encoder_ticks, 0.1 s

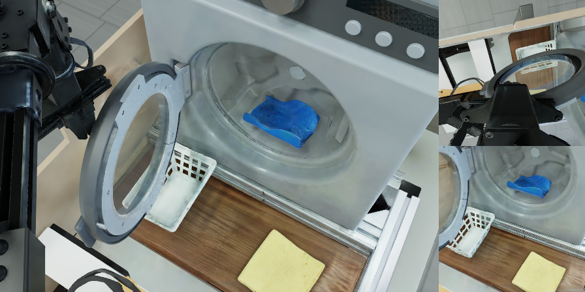R joints 41 -22 19 0 90 -37, 161 138 321, 2 1 -100, 98 -20 2, 0. Camera -6 -139 715, 47 28 -84, 51 -86 0
2516,1799,2266,2049,3069,1622,0

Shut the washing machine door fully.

2428,1749,2303,2054,3068,1653,0
